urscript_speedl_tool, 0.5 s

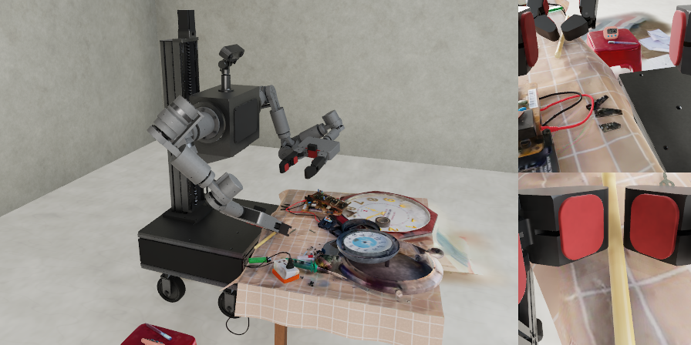R 71 846 1676, 48 56 68, 81 1 -59, 2. L 157 711 1968, -56 21 -81, -82 5 58, 106. Base. Camera 861, 0 34 94, 100 0 0

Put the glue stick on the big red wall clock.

speedl(in_tool([0.010, 0.007, 0.015, -0.01, 0.01, -0.01]), a=5) # right
rq_move(255) # right
speedl(in_tool([0.000, 0.000, 0.000, 0.00, 0.00, 0.00]), a=5) # left
rq_move(0) # left
set_base([0.000, 0.000, 0.000])
